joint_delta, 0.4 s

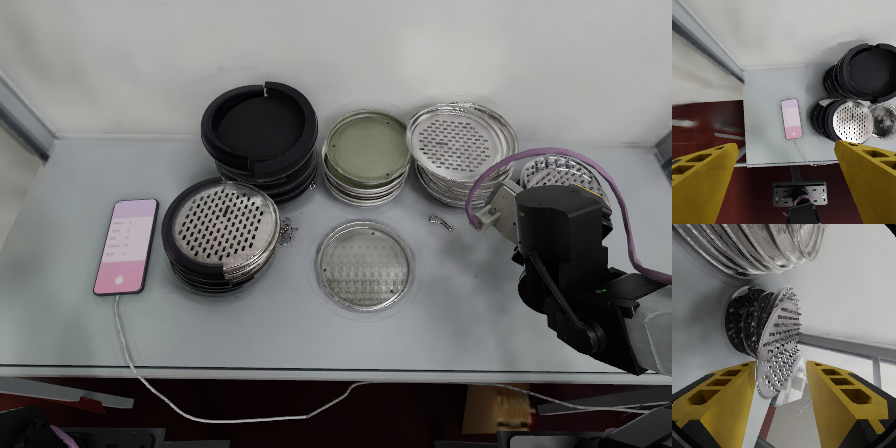R joints 23 78 18 19 50 -56, 303 -319 92, 75 -51 -42, 34 -24 91, 49. L joints 12 76 97 -83 6 12, 272 348 323, 47 -1 -88, -3 -100 -1, 94. Camera 34 -3 541, 49 0 -87, 1 -100 1

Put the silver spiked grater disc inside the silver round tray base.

R496506497503495502458
